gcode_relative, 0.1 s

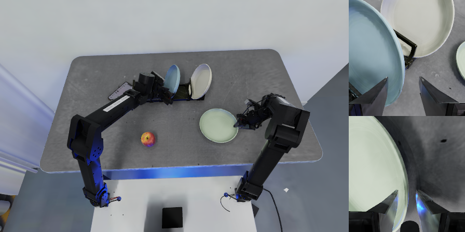R 321 -341 21, 3 55 -84, -7 -83 -55, 22. L 458 -4 150, 49 -64 -60, -76 -65 8, 38. Camera -96 -18 889, 49 0 -87, -3 -100 -1

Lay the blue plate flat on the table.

T1 G91 G1 X0.0 Y0.0 Z0.0 A0.0 B0.0 C0.0 S21.9
T2 G91 G1 X3.9 Y-4.7 Z-4.4 A0.0 B0.0 C0.0 S38.3
